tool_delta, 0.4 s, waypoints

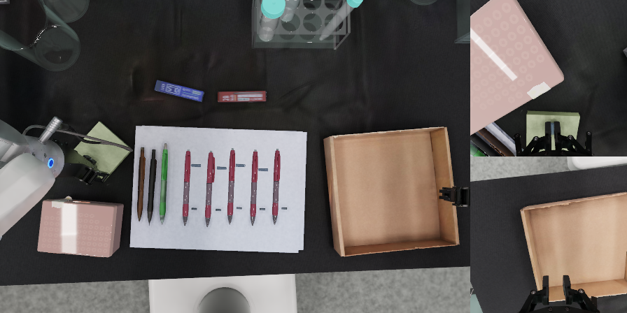R 336 481 -37, 0 100 0, -100 0 4, 19. L -244 567 11, -1 100 0, -81 -1 59, 4. Camera 594, 2 100 4, 100 -2 0

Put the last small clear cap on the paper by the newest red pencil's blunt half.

R500500500500500500501 L453433477507498442496
